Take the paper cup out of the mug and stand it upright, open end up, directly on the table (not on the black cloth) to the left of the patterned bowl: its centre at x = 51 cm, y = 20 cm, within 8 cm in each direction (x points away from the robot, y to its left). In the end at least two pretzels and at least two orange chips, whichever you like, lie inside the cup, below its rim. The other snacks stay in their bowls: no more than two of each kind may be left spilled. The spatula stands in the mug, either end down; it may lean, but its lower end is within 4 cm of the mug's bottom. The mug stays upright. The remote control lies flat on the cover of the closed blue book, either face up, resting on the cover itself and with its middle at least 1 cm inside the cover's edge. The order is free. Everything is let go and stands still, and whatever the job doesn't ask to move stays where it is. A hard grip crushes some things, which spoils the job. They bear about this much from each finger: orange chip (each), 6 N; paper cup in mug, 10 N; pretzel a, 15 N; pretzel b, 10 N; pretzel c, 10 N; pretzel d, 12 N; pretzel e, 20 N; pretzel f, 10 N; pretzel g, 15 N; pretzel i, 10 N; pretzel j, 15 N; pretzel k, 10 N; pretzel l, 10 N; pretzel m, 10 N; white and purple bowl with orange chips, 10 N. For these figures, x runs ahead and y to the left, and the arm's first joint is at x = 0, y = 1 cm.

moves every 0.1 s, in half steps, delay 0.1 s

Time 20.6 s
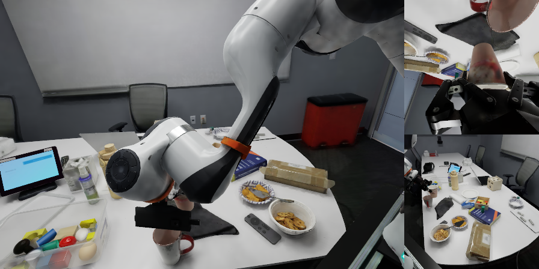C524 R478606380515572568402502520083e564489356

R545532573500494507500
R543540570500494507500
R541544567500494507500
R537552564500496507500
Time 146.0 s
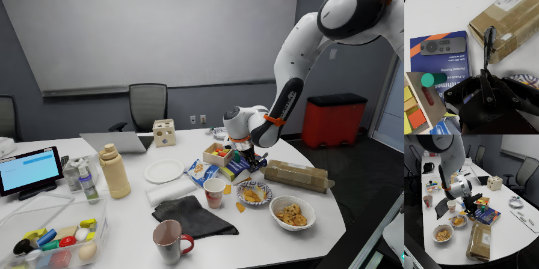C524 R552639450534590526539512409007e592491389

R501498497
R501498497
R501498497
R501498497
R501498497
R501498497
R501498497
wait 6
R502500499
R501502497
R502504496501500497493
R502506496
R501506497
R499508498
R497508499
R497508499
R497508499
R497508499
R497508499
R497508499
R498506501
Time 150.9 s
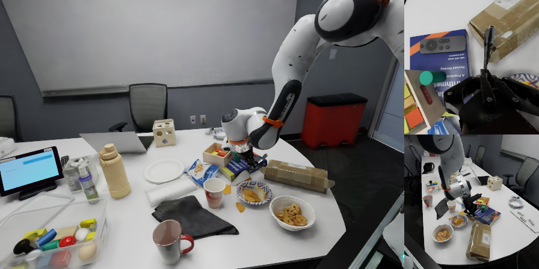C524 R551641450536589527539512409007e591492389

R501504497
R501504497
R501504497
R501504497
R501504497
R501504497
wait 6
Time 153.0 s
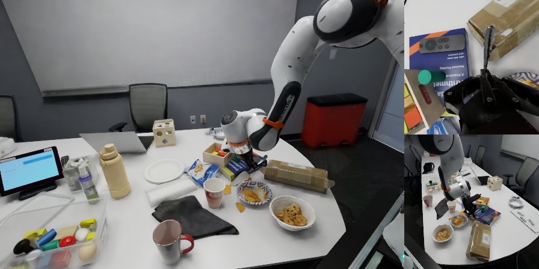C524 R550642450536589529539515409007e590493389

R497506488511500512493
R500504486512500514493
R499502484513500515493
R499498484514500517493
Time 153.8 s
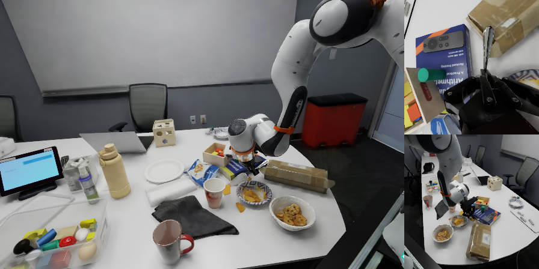C524 R549646449527587542537531412007e587493388

R496486481503502512493
R496486481503504512493
R498486479503504512493
R499486481503504512493
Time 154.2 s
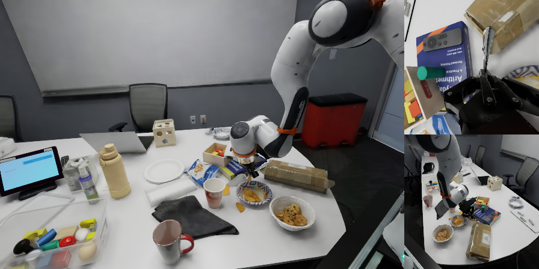C524 R548647447524587544534535413007e586493387

R499486481503504512493
R499486481502504511493
R499486481502504511493
R499486481501502512493
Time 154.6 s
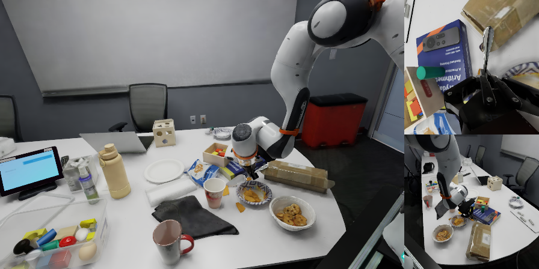C524 R547647446522586545531538413007e586493387

R500486483500502510493
R501486484500502507493
R503484486499502506493
R501484487
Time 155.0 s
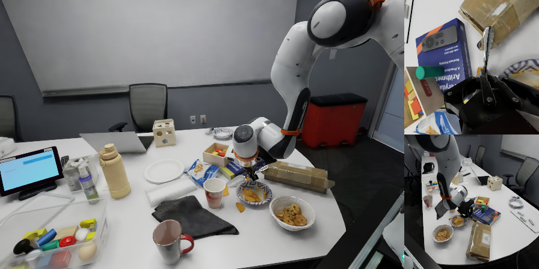C524 R547648446520586546529539413007e585493386

R504482488
R505482489
R505482489
R505482489
R505482489
R505484489
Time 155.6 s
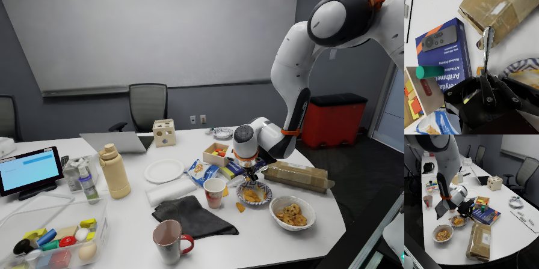C524 R547647445520587546529539413007e586493386

R504486492
R502490496
R501494497
R501496497
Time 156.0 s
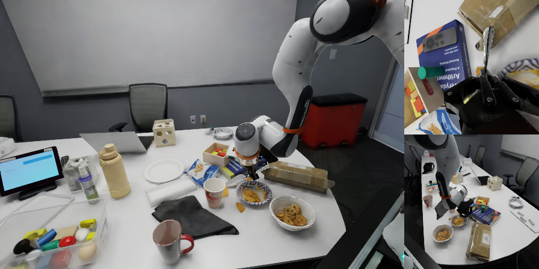C524 R547646444519587545528539413007e586491385

hold
hold
hold
hold
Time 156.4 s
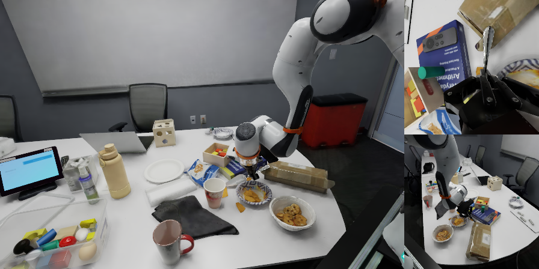C524 R547645444519587545528539413007e586491385

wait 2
R501498502501498497493
R502496503
R503496505501498494493
R506496505500498493493
R506494505502498492493
R507494507500496490493
R510494508501496487493
R510492508501496487493
R510492508501498487493
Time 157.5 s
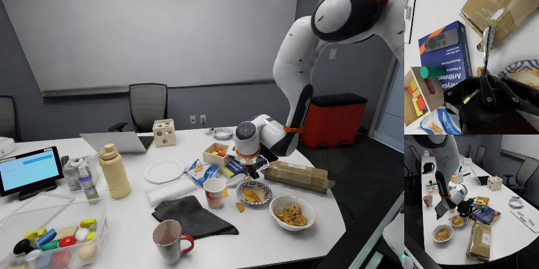C524 R547645445520587546530539413007e586490385

R510492508500498486493
R510492508501498484493
R510494508501498484493
R507494507501498487493
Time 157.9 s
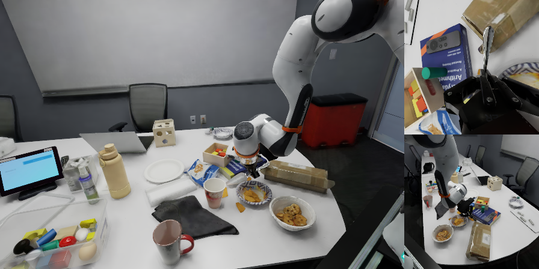C524 R548644445522586547531539413007e586490384

R506494508500496486493
R506494508500496486493
R503494508500498486493
R500496507501498484493
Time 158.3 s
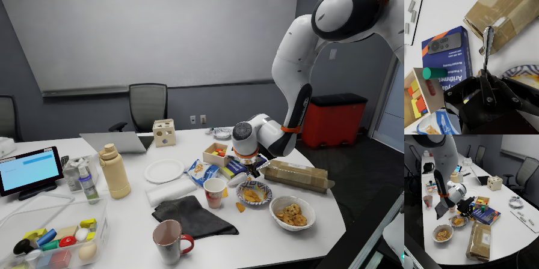C524 R549643446525585547533538414007e585490384

R498496508501498484493
R496498508500498486493
R494498509500498486493
R496502508499498488493
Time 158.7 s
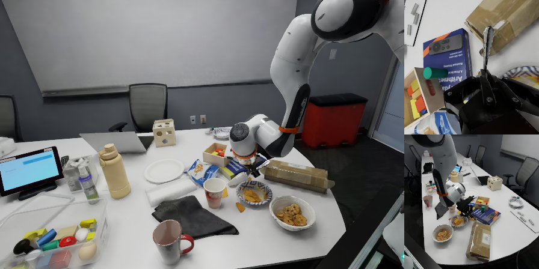C524 R549642446528583548535538414007e584490383

R496504508498498489493
R496508508499498491493
R496510508499498491493
R496512508499498491493
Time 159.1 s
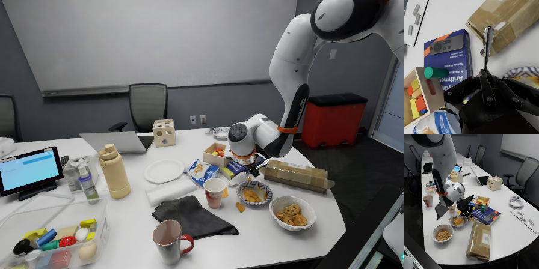C524 R549642446529583548536537414007e584490382

R496512508497498492493
R496514508497498492493
R496514508498500494493
R496514508498500494493
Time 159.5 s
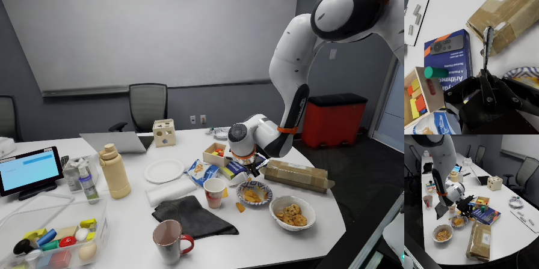C524 R549642446529582548536537415007e584490383

R496514508498500494493
R496514508498500494493
R496514508498500494493
R496514508498500494493
R495514506498498494493
R495512503
R496510501
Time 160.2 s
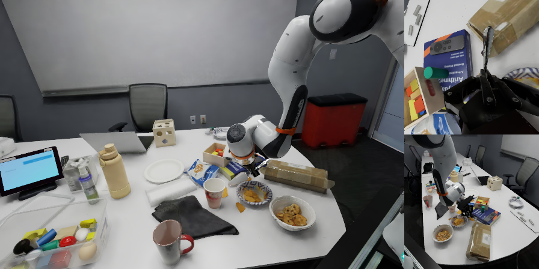C524 R549643447531582548537536415007e583491383

R497506499
hold
hold
hold
hold
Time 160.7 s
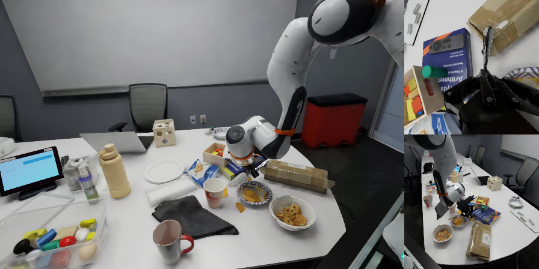C524 R549643447531582548538536415007e583492384

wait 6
R499502498
R497502499
R496502498
R496504498
R493504497
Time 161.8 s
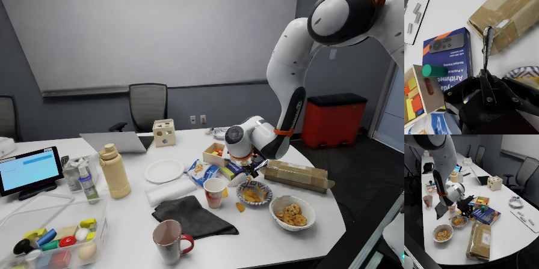C524 R548643447531582548538536415007e583492384

R492504496
R491504494
R491502494
R491502494
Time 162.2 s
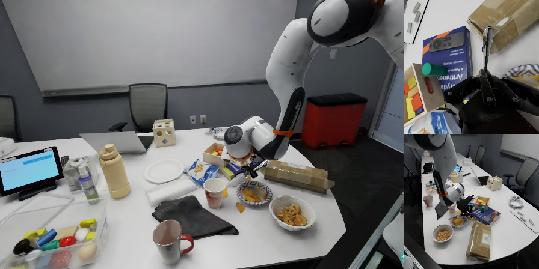C524 R547644446531582548538536415007e583492384

R491502494
R491502494
R489502495
R489502495
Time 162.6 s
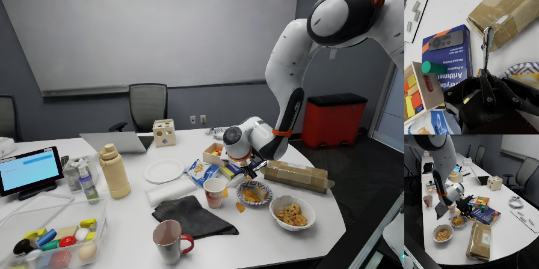C524 R546644445531582548538535414007e582493384

R489500495
R488500493500500500493
R488500493
R489500495
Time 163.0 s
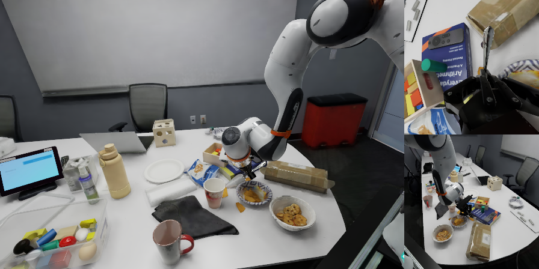C524 R545644445531582547537535414007e582493384

R489500495
R491500497501498502493
R492500496
R493500497
